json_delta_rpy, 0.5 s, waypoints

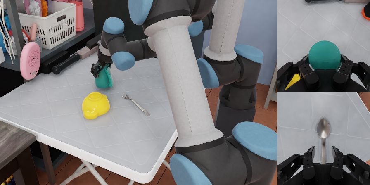R 305 -410 63, 0 -1 -100, -79 -61 1, 44. L 595 -237 88, 35 -32 -88, -41 -90 17, 73. Camera 142 813 704, 22 -81 -54, -96 -26 1

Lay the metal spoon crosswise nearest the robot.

{"right": {"position": {"x": 0.0, "y": 0.1, "z": 0.1}, "rotation": {"roll": 0.3, "pitch": 0.0, "yaw": 0.0}}, "left": {"position": {"x": -8.9, "y": 6.8, "z": 11.9}, "rotation": {"roll": 0.4, "pitch": 0.4, "yaw": -0.1}, "grip": 1.00}}
